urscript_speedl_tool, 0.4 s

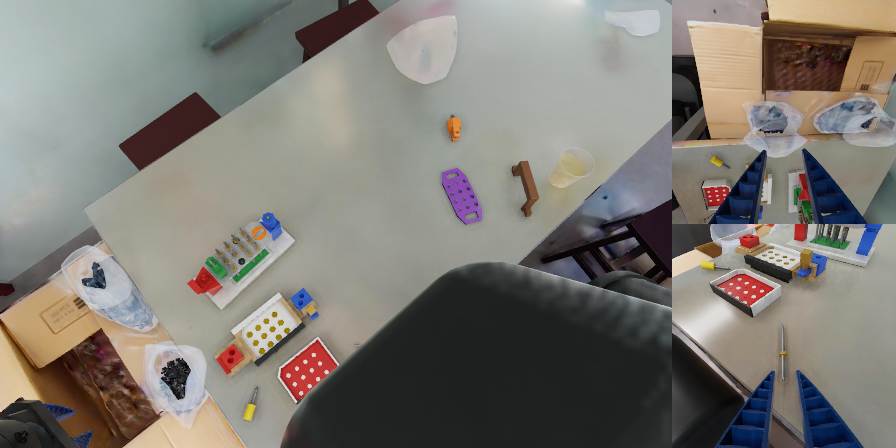R 129 858 72, -81 56 17, 20 -1 98, 21. L -373 696 -41, -6 99 14, -71 -14 69, 35. Camera 886, 0 93 36, 100 0 0

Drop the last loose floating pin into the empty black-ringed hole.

speedl(in_tool([-0.002, 0.000, 0.049, 0.00, 0.00, 0.00]), a=5) # right
rq_move(209) # right
speedl(in_tool([0.000, 0.000, 0.000, 0.00, 0.00, 0.00]), a=5) # left
rq_move(168) # left
